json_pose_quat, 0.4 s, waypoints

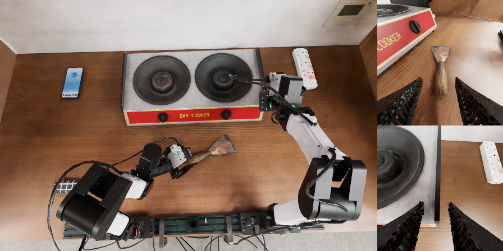R 440 -277 123, 66 1 -75, 1 -100 0, 41. L 235 15 54, 35 -82 -45, -92 -39 1, 63. Camera 31 23 899, 36 -1 -93, -3 -100 -1
{"right": {"position": [0.440, -0.277, 0.123], "rotation": [0.001, -0.936, -0.003, -0.353], "gripper": 0.041}, "left": {"position": [0.235, 0.015, 0.054], "rotation": [0.293, 0.712, -0.466, 0.436], "gripper": 0.063}}

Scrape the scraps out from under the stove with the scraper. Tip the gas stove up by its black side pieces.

{"right": {"rotation": [0.002, -0.936, -0.004, -0.353], "gripper": 0.039}, "left": {"position": [0.241, 0.004, 0.021], "rotation": [0.294, 0.714, -0.459, 0.439], "gripper": 0.051}}
